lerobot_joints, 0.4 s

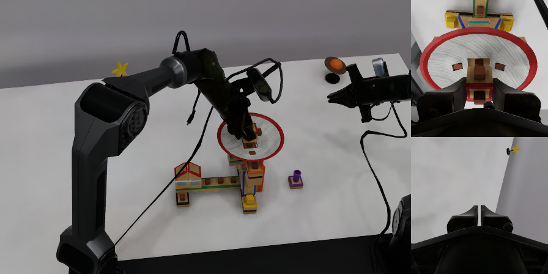R joints -22 113 -57 81 51 -29, 418 -271 168, 51 64 -58, 53 29 80, 4. L joints -40 111 -84 -28 52 63, 291 -31 214, 1 -49 -87, 100 2 0, 31. Camera -489 151 1047, 68 -7 -73, -11 -99 0
{"right_j1.pos": -22.0, "right_j2.pos": 113.3, "right_j3.pos": -57.2, "right_j4.pos": 80.7, "right_j5.pos": 51.1, "right_j6.pos": -28.9, "right_grip.pos": 4, "left_j1.pos": -40.0, "left_j2.pos": 110.7, "left_j3.pos": -83.7, "left_j4.pos": -27.5, "left_j5.pos": 52.1, "left_j6.pos": 63.0, "left_grip.pos": 31}

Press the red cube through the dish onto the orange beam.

{"right_j1.pos": -22.0, "right_j2.pos": 113.3, "right_j3.pos": -57.2, "right_j4.pos": 80.7, "right_j5.pos": 51.1, "right_j6.pos": -28.9, "right_grip.pos": 3, "left_j1.pos": -40.1, "left_j2.pos": 111.5, "left_j3.pos": -83.1, "left_j4.pos": -28.4, "left_j5.pos": 50.4, "left_j6.pos": 64.1, "left_grip.pos": 0}
